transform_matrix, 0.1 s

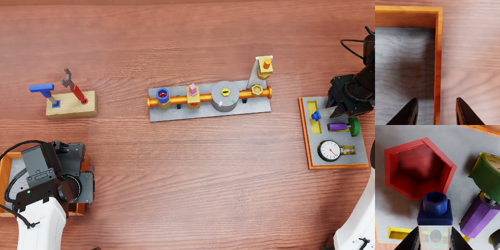R 376 -322 52, -11 26 -96, -96 -26 4, 22. L 210 311 56, 32 1 -95, -1 -100 -2, 32. Camera 37 41 896, 35 1 -94, -3 -100 -2
right matrix: 0.244 -0.964 -0.109 0.376 -0.927 -0.265 0.264 -0.322 -0.284 0.037 -0.958 0.052; gripper: 0.022
left matrix: 0.946 -0.008 0.325 0.210 -0.013 -1.000 0.014 0.311 0.325 -0.018 -0.946 0.056; gripper: 0.032

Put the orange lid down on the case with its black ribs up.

right matrix: 0.251 -0.964 -0.085 0.387 -0.918 -0.265 0.296 -0.317 -0.308 0.004 -0.952 0.061; gripper: 0.000
left gripper: 0.033
